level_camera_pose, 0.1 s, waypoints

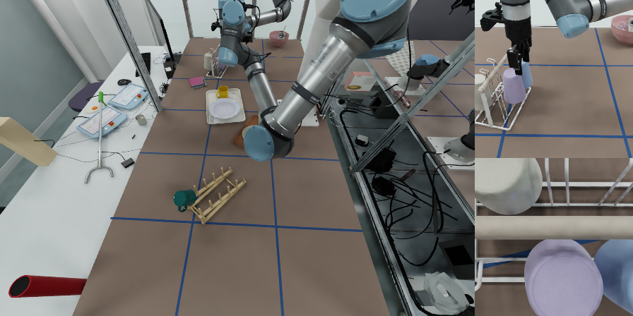R -96 723 1582, 0 100 0, 26 -1 96, 70. L -3 431 1013, 4 64 77, 100 0 -6, 88. Camera 914, -1 82 57, 100 1 0
R476681645500600500526499596070 L499608503504564577600500494088

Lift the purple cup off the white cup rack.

R469686648500600501526499597071 L499608503504564577600500495088
